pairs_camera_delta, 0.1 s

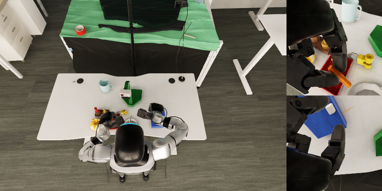R 49 126 1144, -23 50 83, -7 -86 50, 37, tips 2 60 132, 0 105 127, -44 44 62. L -184 177 1112, 34 46 82, 7 86 -51, 9, tips 18 -74 126, 17 -86 129, -33 -36 59. Camera 1157, 0 -50 -86

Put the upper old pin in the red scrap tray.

R: position x=+19 y=+6 z=+18 rotation rx=+0.6 ry=+6.7 rz=-3.9 grip=+6 thumb thumb_x=+0 thumb_y=+1 thumb_z=+0 index index_x=+0 index_y=+0 index_z=+0 | L: position x=-20 y=+14 z=+14 rotation rx=+0.3 ry=-7.6 rz=+3.4 grip=-9 thumb thumb_x=+0 thumb_y=+0 thumb_z=+0 index index_x=+0 index_y=+0 index_z=+0
